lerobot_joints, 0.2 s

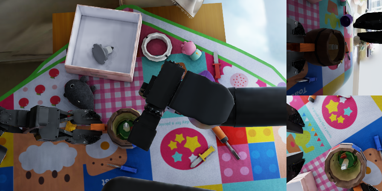R joints -65 -35 91 -119 35 28 87, 356 -50 135, 9 -3 -100, 53 85 2, 40. L joints -10 48 -37 -84 18 -15 -64, 314 125 67, -8 -88 -47, -100 8 1, 16. Camera 144 16 1115, 23 -2 -97, -9 -100 0
{"right_j1.pos": -64.9, "right_j2.pos": -35.0, "right_j3.pos": 91.1, "right_j4.pos": -118.9, "right_j5.pos": 35.3, "right_j6.pos": 27.9, "right_j7.pos": 86.7, "right_grip.pos": 48, "left_j1.pos": -10.0, "left_j2.pos": 48.2, "left_j3.pos": -36.7, "left_j4.pos": -83.8, "left_j5.pos": 17.6, "left_j6.pos": -15.3, "left_j7.pos": -64.5, "left_grip.pos": 20}

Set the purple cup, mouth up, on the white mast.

{"right_j1.pos": -63.5, "right_j2.pos": -38.0, "right_j3.pos": 89.1, "right_j4.pos": -117.3, "right_j5.pos": 33.4, "right_j6.pos": 29.8, "right_j7.pos": 85.3, "right_grip.pos": 57, "left_j1.pos": -10.0, "left_j2.pos": 48.2, "left_j3.pos": -36.7, "left_j4.pos": -83.8, "left_j5.pos": 17.6, "left_j6.pos": -15.3, "left_j7.pos": -64.5, "left_grip.pos": 0}
